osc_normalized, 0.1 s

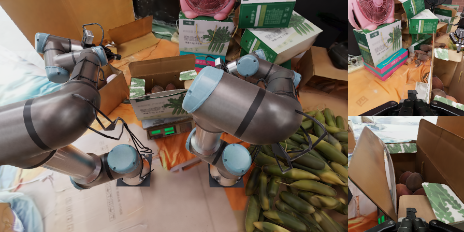R 394 -91 374, 2 81 -59, 100 -3 0, 0. L 475 300 480, 36 -72 -59, -89 -45 0, 0. Camera -198 5 1128, 47 3 -88, 1 -100 -2

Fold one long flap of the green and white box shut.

[0.000, 0.000, 0.000, 0.000, 0.000, 0.000, 1.00, 0.004, -0.034, -0.021, 0.000, 0.000, 0.000, 1.00]
